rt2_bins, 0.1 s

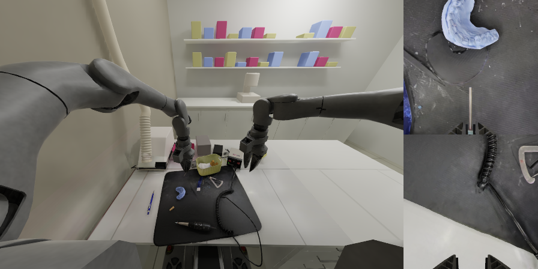R 325 -228 179, 0 0 -100, 85 53 0, 23. L 386 125 91, 0 0 -100, 33 94 0, 4. Base. Camera -118 26 646, 86 0 -50, 0 -100 0

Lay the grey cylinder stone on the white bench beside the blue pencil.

0 128 128 128 128 128 128 207 129 128 129 128 127 129 255 128 128 128
